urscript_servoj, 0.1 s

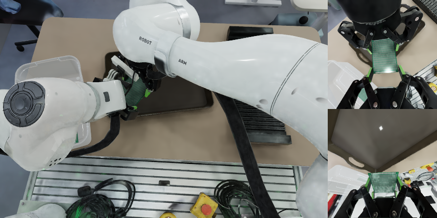R joints 33 31 11 -81 16 105 71, 443 108 127, -33 19 -93, -50 -86 0, 79. L joints -28 -28 -9 -158 -2 158 -3, 386 139 143, 39 -22 -89, -50 -86 0, 83. Camera 154 4 741, 34 1 -94, 6 -100 0
servoj([0.5775, 0.5370, 0.1986, -1.4174, 0.2822, 1.8319, 1.2379]) # right
rq_move(12) # right
servoj([-0.4802, -0.4814, -0.1542, -2.7579, -0.0312, 2.7503, -0.0489]) # left
rq_move(0) # left

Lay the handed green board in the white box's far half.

rq_move(136) # right
servoj([-0.4708, -0.4621, -0.1633, -2.7573, -0.0232, 2.7705, -0.0587]) # left
